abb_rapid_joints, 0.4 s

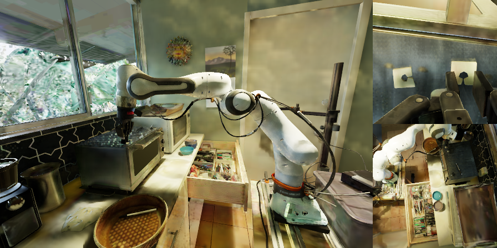R joints 11 37 13 -51 -11 100 6, 739 237 272, 17 3 -98, -27 96 -1, 20. Camera 202 768 495, 36 -91 -21, -93 -36 -4
MoveAbsJ [11.0,37.3,13.4,-51.3,-10.6,99.5,5.8], vmax, fine, tool0;
g_MoveTo 19.6;

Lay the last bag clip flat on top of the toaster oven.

MoveAbsJ [9.9,37.3,14.4,-51.5,-10.4,101.2,5.6], vmax, fine, tool0;
g_MoveTo 0.1;
